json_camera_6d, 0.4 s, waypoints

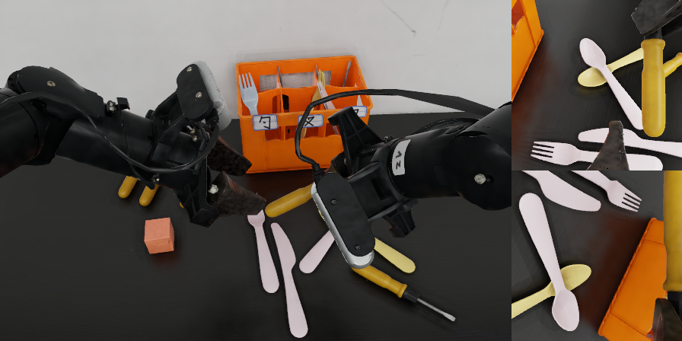R 94 10 521, -36 10 93, -49 -86 -10, 14. L -11 15 495, 77 29 57, 26 68 -69, 56. Camera 557, -4 -66 -75
{"right": {"position": [0.094, 0.010, 0.521], "rotation": [-0.791, 0.496, -0.357, -0.494, -0.863, -0.103], "gripper": 0.014}, "left": {"position": [-0.011, 0.015, 0.495], "rotation": [0.588, -0.678, -0.441, 0.262, 0.675, -0.690], "gripper": 0.056}}

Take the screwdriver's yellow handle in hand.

{"right": {"position": [0.092, 0.005, 0.517], "rotation": [-0.800, 0.478, -0.363, -0.466, -0.876, -0.125], "gripper": 0.000}, "left": {"position": [-0.010, 0.015, 0.496], "rotation": [0.584, -0.679, -0.445, 0.259, 0.675, -0.691], "gripper": 0.055}}
